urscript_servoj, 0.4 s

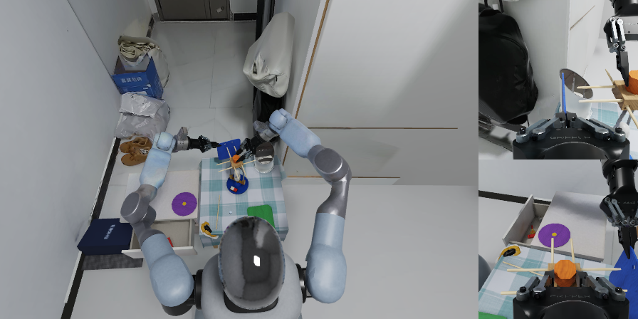R joints 41 72 -94 47 74 5 -73, 595 17 275, -18 68 -71, 97 24 -1, 32. L joints -11 -58 34 -42 -41 7 68, 703 99 249, 23 -84 -48, -97 -26 -1, 3. Camera -81 20 1327, 54 -1 -84, -5 -100 -2
servoj([0.7140, 1.2589, -1.6370, 0.8225, 1.2957, 0.0830, -1.2735]) # right
rq_move(176) # right
servoj([-0.1894, -1.0150, 0.6018, -0.7406, -0.7179, 0.1244, 1.1826]) # left
rq_move(248) # left

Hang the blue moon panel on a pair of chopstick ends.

rq_move(255) # right
servoj([-0.1679, -0.9803, 0.5956, -0.8170, -0.7268, 0.1510, 1.1514]) # left
rq_move(255) # left
